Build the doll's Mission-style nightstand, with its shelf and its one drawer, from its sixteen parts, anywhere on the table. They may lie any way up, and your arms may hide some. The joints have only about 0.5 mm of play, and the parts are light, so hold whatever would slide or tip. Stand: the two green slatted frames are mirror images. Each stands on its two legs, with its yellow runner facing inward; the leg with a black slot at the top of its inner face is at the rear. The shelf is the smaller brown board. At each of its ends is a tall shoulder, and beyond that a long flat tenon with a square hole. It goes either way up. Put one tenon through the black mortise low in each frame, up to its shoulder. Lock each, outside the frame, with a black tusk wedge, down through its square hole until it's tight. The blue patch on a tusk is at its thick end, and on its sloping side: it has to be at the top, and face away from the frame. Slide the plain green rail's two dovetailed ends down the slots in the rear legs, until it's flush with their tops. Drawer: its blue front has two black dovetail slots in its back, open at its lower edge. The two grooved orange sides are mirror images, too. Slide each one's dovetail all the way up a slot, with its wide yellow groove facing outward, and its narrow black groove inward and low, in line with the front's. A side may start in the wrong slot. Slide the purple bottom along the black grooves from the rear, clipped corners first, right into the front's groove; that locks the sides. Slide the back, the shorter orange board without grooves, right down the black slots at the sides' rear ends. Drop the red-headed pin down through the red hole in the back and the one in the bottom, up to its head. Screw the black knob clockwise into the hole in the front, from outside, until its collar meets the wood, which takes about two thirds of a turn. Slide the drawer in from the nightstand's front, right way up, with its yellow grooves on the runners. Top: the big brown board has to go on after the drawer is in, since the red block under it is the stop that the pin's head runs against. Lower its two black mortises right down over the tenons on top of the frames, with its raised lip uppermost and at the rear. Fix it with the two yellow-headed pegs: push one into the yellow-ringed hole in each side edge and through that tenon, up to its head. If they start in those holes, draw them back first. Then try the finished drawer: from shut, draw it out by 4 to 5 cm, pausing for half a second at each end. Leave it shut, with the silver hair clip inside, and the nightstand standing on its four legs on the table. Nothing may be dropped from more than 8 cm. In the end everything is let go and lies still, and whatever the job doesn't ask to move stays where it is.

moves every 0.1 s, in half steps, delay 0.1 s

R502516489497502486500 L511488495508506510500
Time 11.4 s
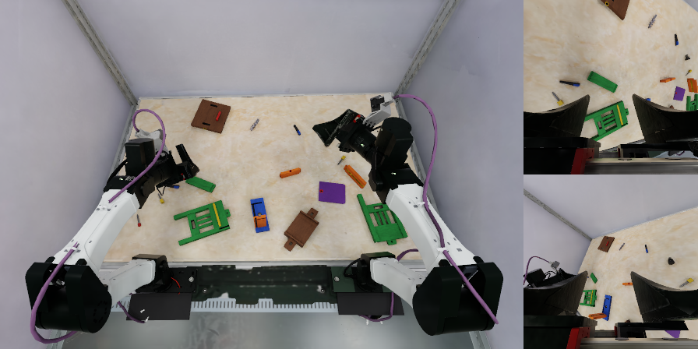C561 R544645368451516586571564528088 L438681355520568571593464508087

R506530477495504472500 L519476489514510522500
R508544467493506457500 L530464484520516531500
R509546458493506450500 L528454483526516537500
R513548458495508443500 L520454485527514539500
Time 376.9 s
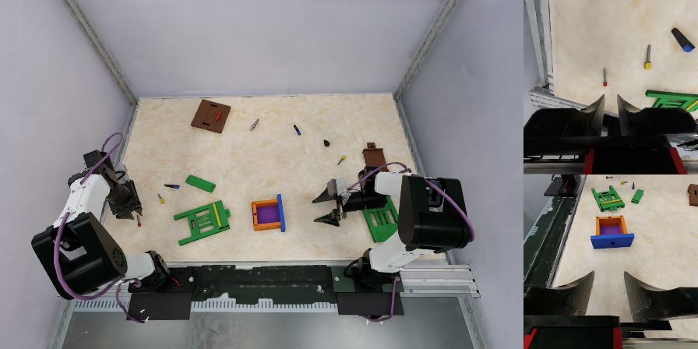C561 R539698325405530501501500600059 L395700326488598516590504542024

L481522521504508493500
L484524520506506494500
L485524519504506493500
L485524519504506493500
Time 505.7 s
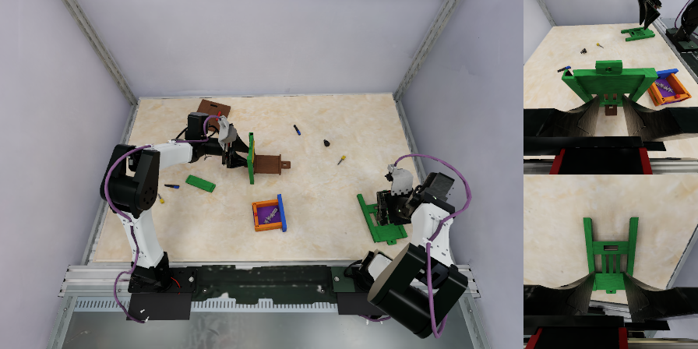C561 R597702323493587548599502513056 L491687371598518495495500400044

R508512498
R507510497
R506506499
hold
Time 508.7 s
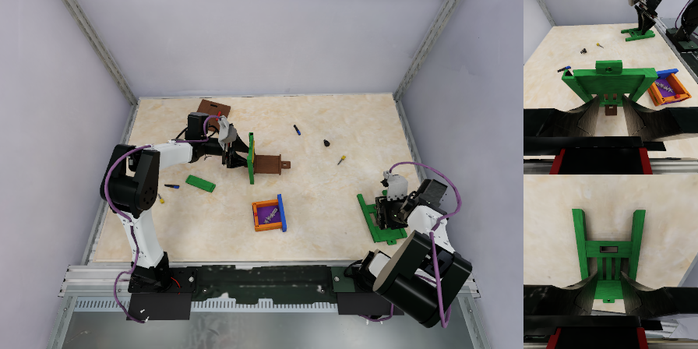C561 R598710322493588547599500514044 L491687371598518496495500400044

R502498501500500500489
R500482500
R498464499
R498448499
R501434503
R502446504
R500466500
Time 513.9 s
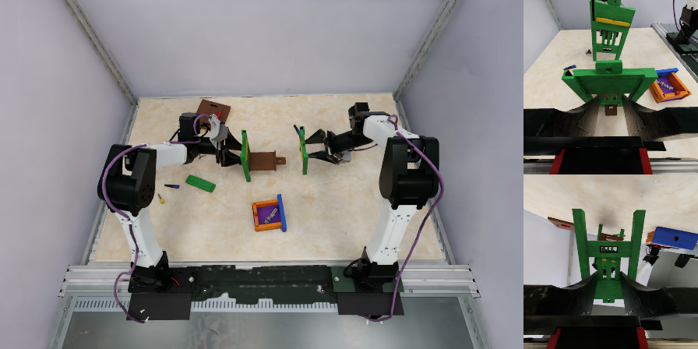C561 R534682373419558506505516401044 L486687373599513498498500400044

R457508507474504521490
R462510503479504517490
R468508500483502518490
R468508500486502517490
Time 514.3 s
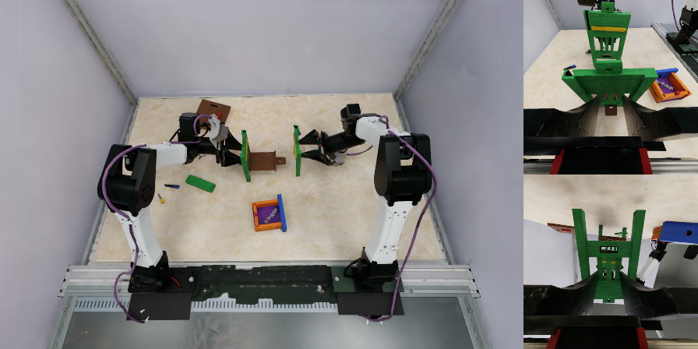C561 R529685375417556504500507400044 L486687373599513498498500400044

R469510496487500515490
R468514493486500514490
R471516490484498513490
R472520488483498515490
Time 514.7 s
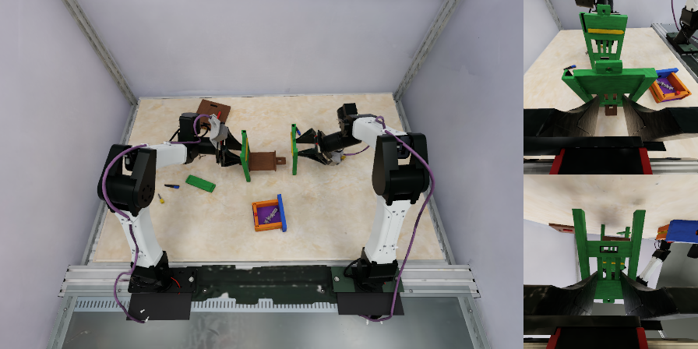C561 R526685376417555504499507400044 L486687373599513498498500400044

R476518486484498513490
R480512487486498514490
R484506484488498514490
R487506484488498514490
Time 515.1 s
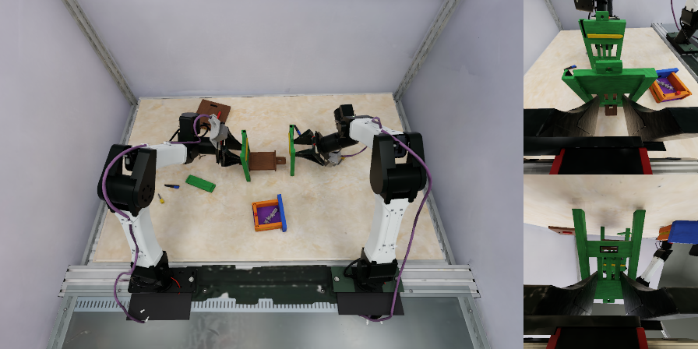C561 R525687377416554504499505400044 L486686373599513498498501400044

R487506484489498512490
R486506481489496512490
R488508482488496511490
R490506486490498508490
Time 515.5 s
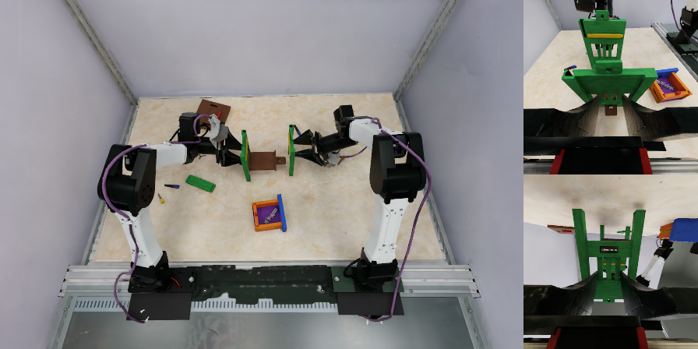C561 R524687376415552503499503400044 L486686373599513498498501400044

R495504489494498506490
R499498494
R500496500
hold
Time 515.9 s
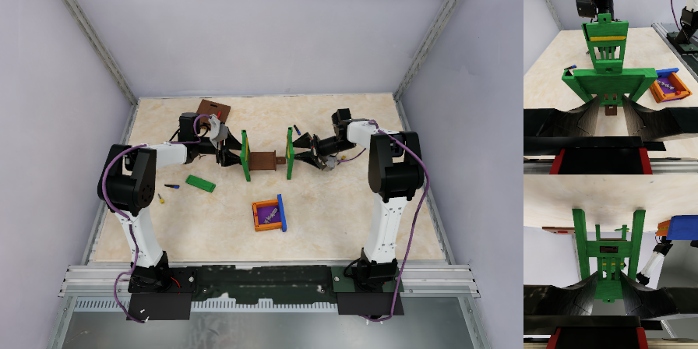C561 R523688374413549500500499400044 L486686373599513498498501400044

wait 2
R497498498
R491498496501498498490
R487498494
R484498492501496498490
R484498492501496498490
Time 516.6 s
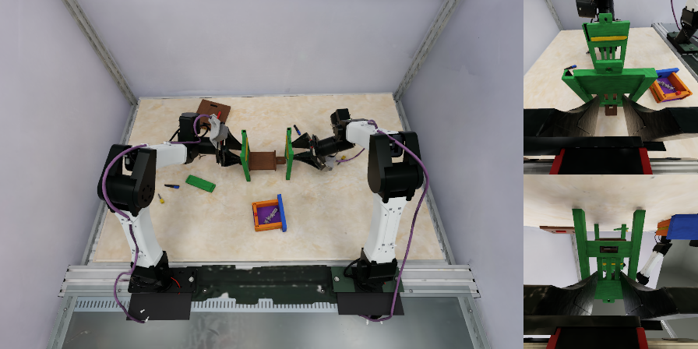C561 R521688374413549498501499400044 L486686373599513498498501400044

R486498493501496498490
R491498496
R495498497
hold
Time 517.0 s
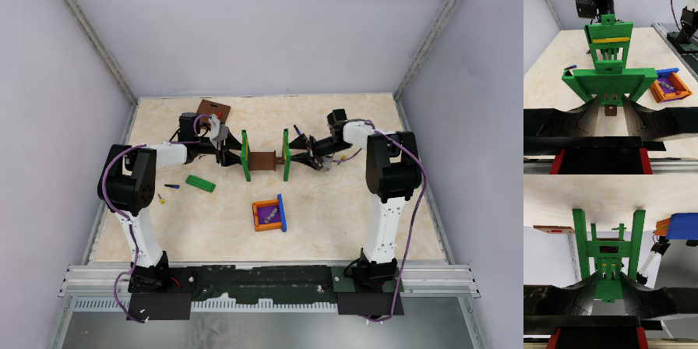C561 R520688373413549497503499400044 L486686373599513498498501400044

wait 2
R494498501
R490498501501504498490
R486500503501506498490
R483500503504508498490
R482494502504508498490
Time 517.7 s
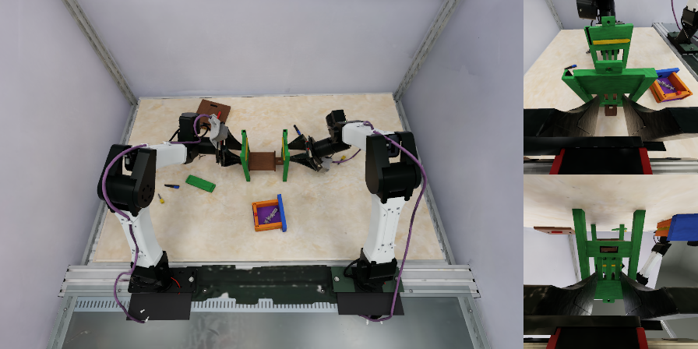C561 R519688373413548498502499400044 L486687373599513499499501400044

R480494501502508497490
R484494502503506495490
R492494502502504494490
R497494501502504494490
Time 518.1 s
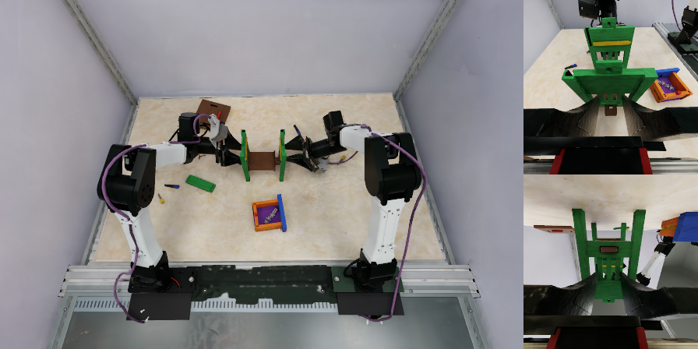C561 R516688373412547500500499400044 L486687373599513499499500400044

R499494502502504494490
R499494502502504494490
R499496502504504493490
R499496502503502495490
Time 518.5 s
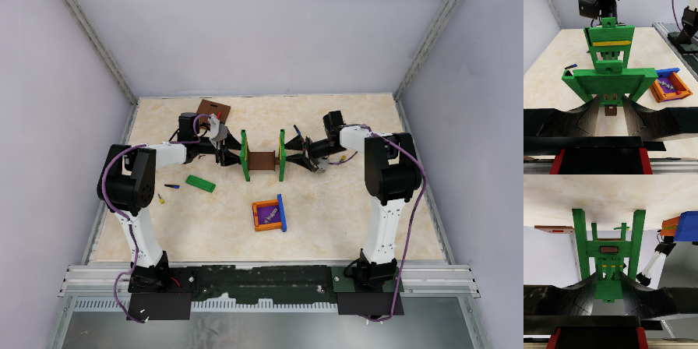C561 R516688373412548500499499400044 L486687373599513499499500400044

R500496500
R500496500
R502496501
R502496501
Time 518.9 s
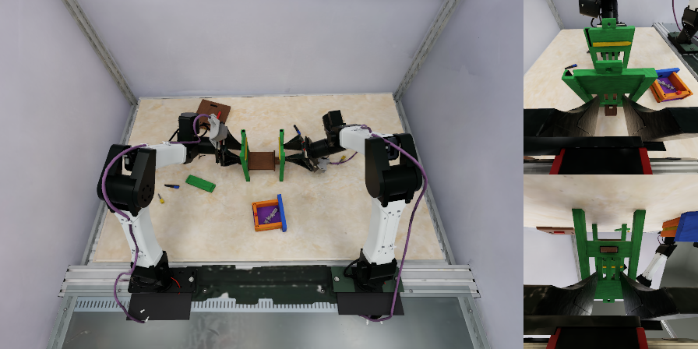C561 R516688373413550501498499400044 L486687373599513499499501400044

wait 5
R497498501
R492498502
R487498501
R484498502
R482500502
R476500503501500503490
R479500503
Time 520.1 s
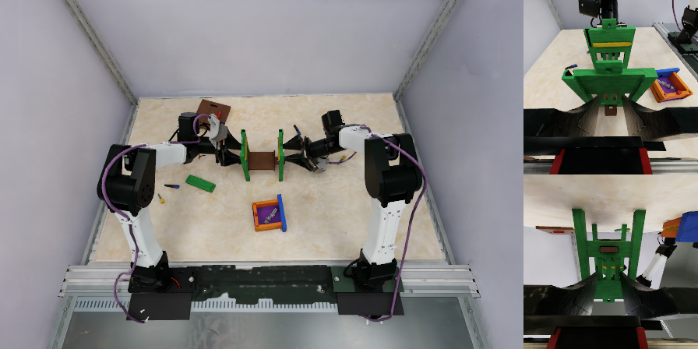C561 R515688373413550501499500400044 L486687373599513499499501400044

R483500503
R489502505
R492504504
R492504504
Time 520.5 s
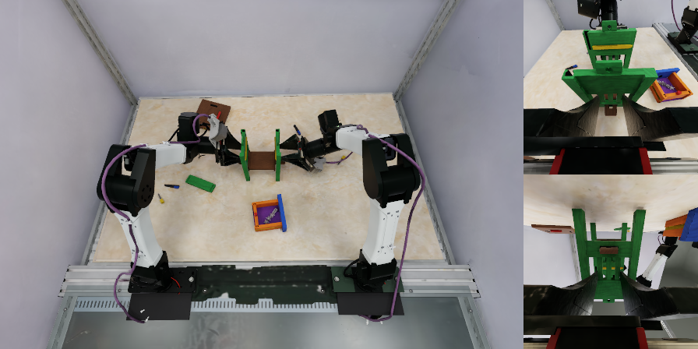C561 R513688373413549501499500400044 L486686373599513499499501400044

R495504504
R495504504
R495504504
R495504504
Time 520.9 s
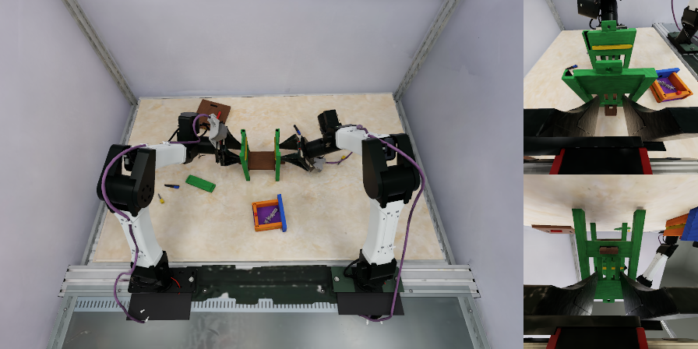C561 R512688373413549501499500400044 L486686373599513499499501400044

R496504502
R496504502
R496502502
R497502501
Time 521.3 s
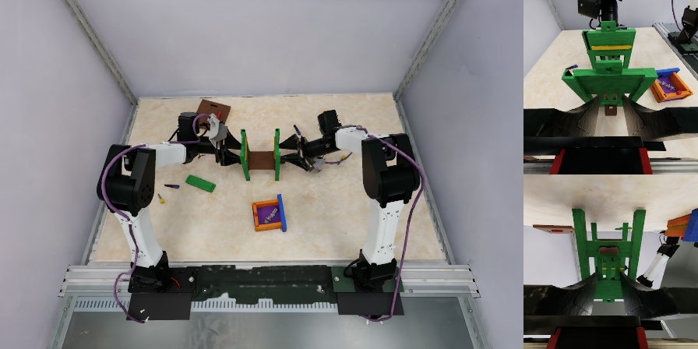C561 R512688374413549502498500400044 L486686374599513499499501400044

hold
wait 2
R500504500 L503504499499500502490
R500506500 L507508500497502505490
R499508502 L509510501497502508490
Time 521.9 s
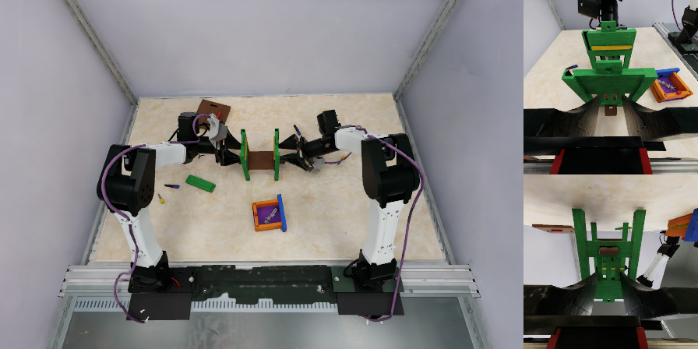C561 R512688373413549501498500400044 L486686373599513499499501400044

R501510503 L509510504496500509490
R501508503 L509510504496500509490
R501508503 L509512501497500508490
R502508501 L508510503498500506490
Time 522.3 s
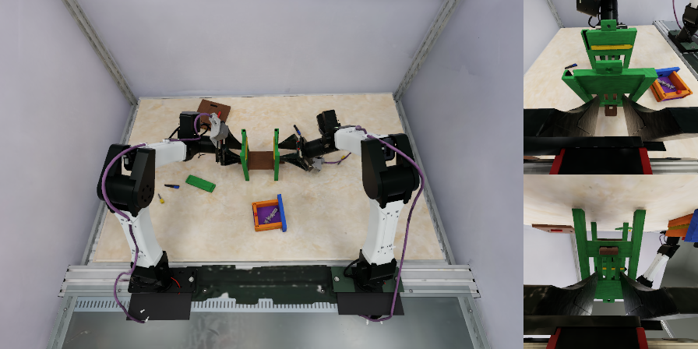C561 R512688373413549502498500400044 L486686374599515499498501400044

R502508501 L506510502
R502508501 L506508502
R502508501 L506508502
R502508501 L504508501
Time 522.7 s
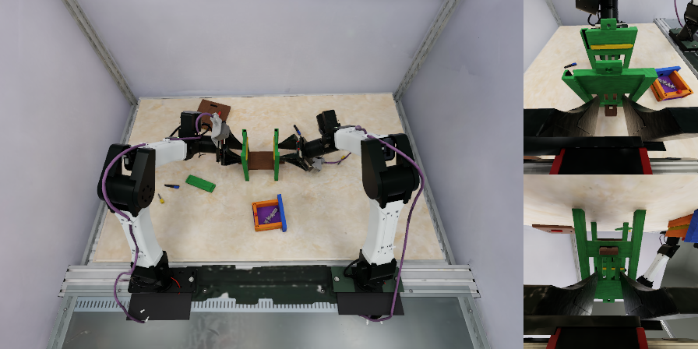C561 R512688374413549502498500400044 L486687374599517499498501400044

R502506501 L504508501
R502506501 L504506501
R502504501 L504506501
L503504499
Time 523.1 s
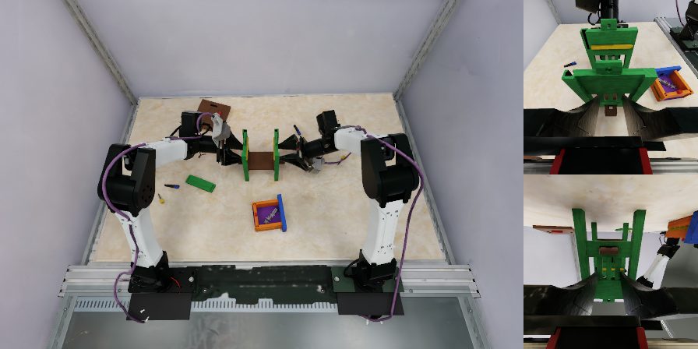C561 R512689374413549502498500400044 L486687374598518499499500400044

L502504501
L502504501
L502504501
hold
hold
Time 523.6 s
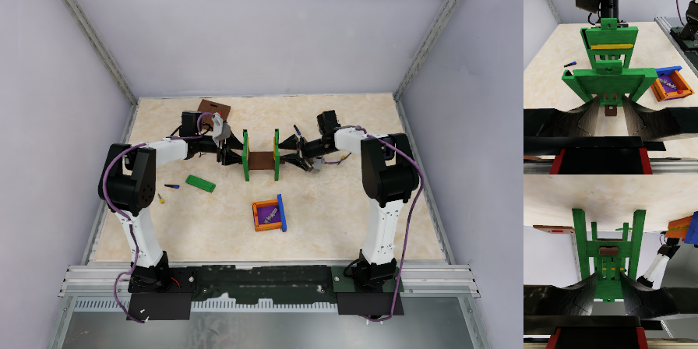C561 R512689374413549502498500400044 L487687374598518499499500400044

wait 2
L500500500
R502500501
R503500502500500500514
R502500501500500500510
R502500501500500500508
R502494501 L494500501
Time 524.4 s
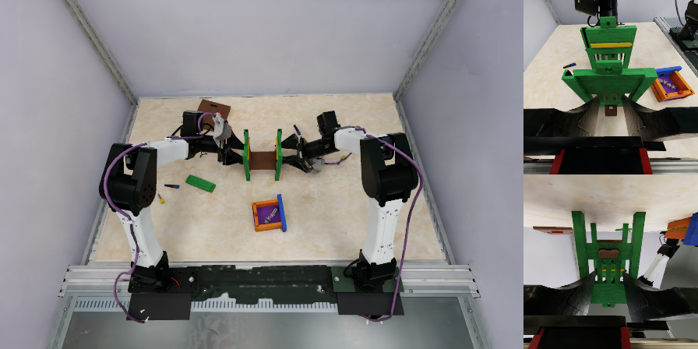C561 R512690374413549501498499400054 L488687374598517497497501400044

R502492501 L491500503
R502490501 L491500503
R502490501 L491500503
R511486502 L491500503
R521482502 L492500502
R532474502 L493500500
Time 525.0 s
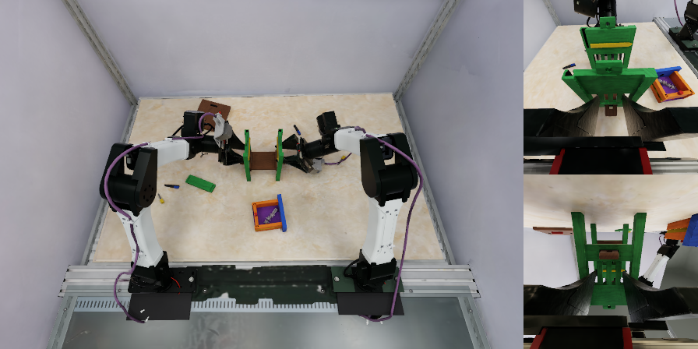C561 R512690374413549501499500400053 L488687374598517497497501400044

R542468499 L496500499
R549464499 L496500499
R551460496 L496500499
R549458492
